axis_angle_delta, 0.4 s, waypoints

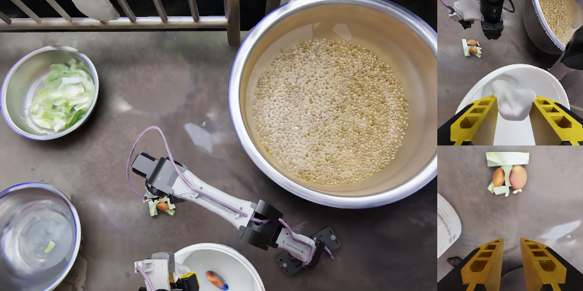R 352 -64 131, -2 2 -100, 97 -25 -2, 25. L 143 9 323, 29 -47 -84, -40 -85 34, 41. Camera 192 -170 1083, 23 -5 -97, -47 -88 -7

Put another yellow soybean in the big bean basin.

right position: 0.2 6.5 -5.2; rotation: -0.04 -0.07 1.00 14.4; gripper: 2.5
left position: -0.1 0.5 1.2; rotation: -0.64 -0.66 -0.39 2.5; gripper: 4.0
